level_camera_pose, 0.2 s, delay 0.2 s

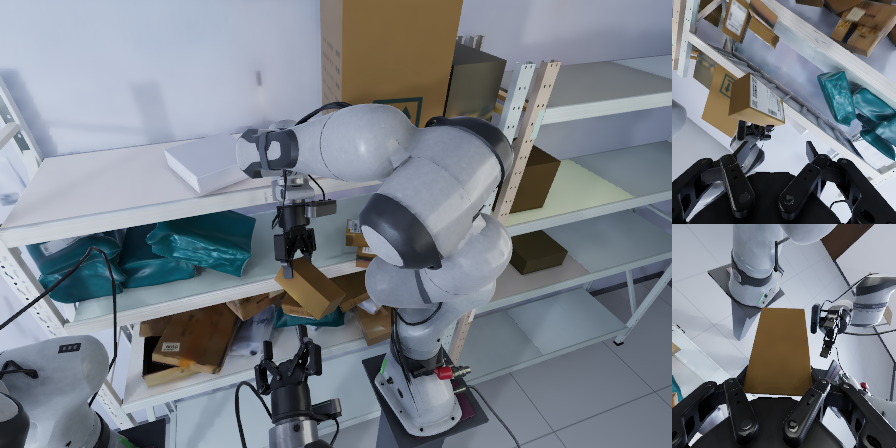R -87 634 634, 9 83 -55, -42 -47 -78, 85. L -107 662 486, -17 -25 95, -84 55 -1, 88. Camera 907, 0 61 80, 100 0 0
R478658409509583445458453422085 L473666372483475595416555499088

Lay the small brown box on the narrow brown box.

R479659409473572436455432442045 L480668373485475596413550500088
